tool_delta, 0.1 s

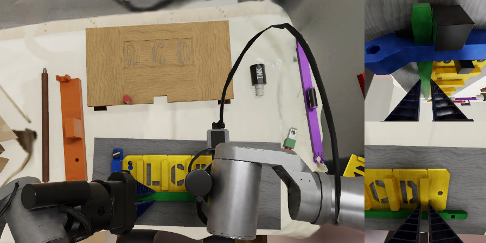R 92 727 -68, 2 100 -1, 100 -2 2, 13. L -51 734 -96, 54 84 0, 0 0 100, 19. Camera 749, 3 100 10, 100 -3 0

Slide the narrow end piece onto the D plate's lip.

R497500500500500500487 L500500500500500500481
